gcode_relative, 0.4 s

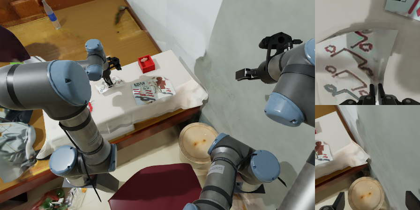R 265 -317 428, 48 3 -87, 1 -100 -3, 87. L 490 332 66, 0 0 -100, -83 -56 0, 9. Camera -169 0 963, 51 3 -86, 3 -100 -2

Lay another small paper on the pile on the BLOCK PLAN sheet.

T2 G91 G1 X6.0 Y-24.6 Z-1.2 A0.0 B-0.1 C2.4 S0.3
